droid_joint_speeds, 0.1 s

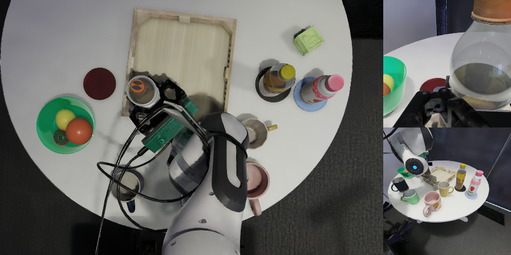R joints -12 37 7 -117 116 126 23, 682 86 147, 67 67 -32, 71 -70 1, 67. Camera 539 -33 1078, 5 -1 -100, 2 -100 1

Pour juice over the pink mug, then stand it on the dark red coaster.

[0.02, -0.01, -0.01, -0.01, 0.02, 0.00, 0.02, 0.69]
